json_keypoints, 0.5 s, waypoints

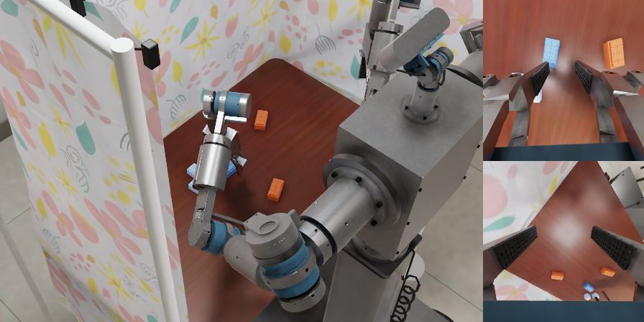R 330 -394 161, -1 1 -100, -70 72 1, 92. L 469 23 66, 7 -26 -96, -97 -23 -1, 47. Camera -325 840 1463, 43 -47 -77, -73 -68 0
{"right": {"points": [330.7, -394.8, 280.8, 368.7, -434.2, 160.2, 290.6, -353.9, 161.4]}, "left": {"points": [460.8, 54.7, 181.7, 436.7, 15.3, 66.0, 501.8, 30.5, 66.5]}}

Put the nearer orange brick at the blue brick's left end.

{"right": {"points": [331.6, -393.9, 282.7, 369.6, -433.4, 162.1, 291.6, -353.0, 163.3]}, "left": {"points": [339.8, -2.8, 175.6, 321.9, -46.6, 59.8, 385.8, -17.1, 60.2]}}
